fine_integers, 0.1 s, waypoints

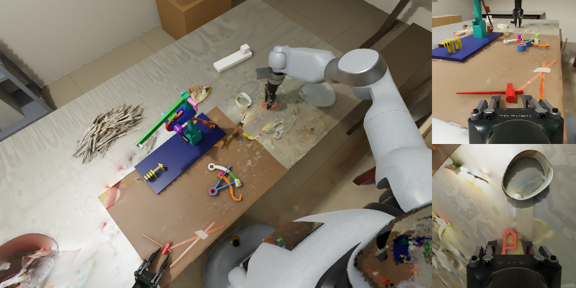R 563 -464 15, -1 -1 -100, 87 -50 -1, 47. L 248 295 15, 44 -81 -40, -88 -48 1, 40. Camera 138 129 960, 36 -24 -90, -55 -83 0
56323,-46378,1502,-27198,-15703,222,4676,24771,29467,1482,19295,-11361,12555,4017

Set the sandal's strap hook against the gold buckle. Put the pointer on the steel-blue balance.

56424,-46451,1308,-27060,-15867,132,320,24748,29514,1485,19317,-11347,12541,0
